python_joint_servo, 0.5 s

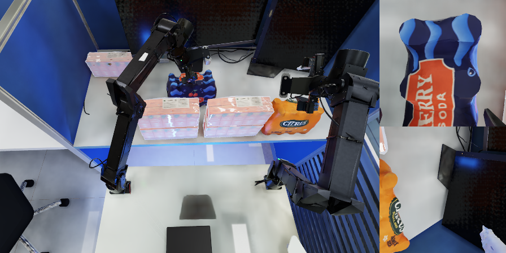R joints -21 54 78 -68 -16 -105, 251 -344 309, 70 0 -72, 72 -1 70, 87. L joints -31 131 145 -82 14 50, 413 6 187, 12 -39 -91, -99 -13 -7, 88. Camera -181 38 828, 47 -2 -88, -3 -100 1
right.servo_j([-0.361, 0.947, 1.356, -1.187, -0.274, -1.824])
right.gripper.move(0.087)
left.servo_j([-0.546, 2.295, 2.530, -1.436, 0.240, 0.875])
left.gripper.move(0.088)

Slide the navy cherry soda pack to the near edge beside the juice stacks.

right.gripper.move(0.088)
left.servo_j([-0.559, 2.226, 2.294, -1.262, 0.236, 0.864])
left.gripper.move(0.087)
